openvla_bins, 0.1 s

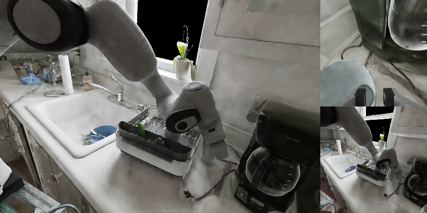R 224 151 616, 43 76 49, 2 54 -84, 20. Camera 496, 12 -90 -43

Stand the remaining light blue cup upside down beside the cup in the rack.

128 128 128 128 128 128 71
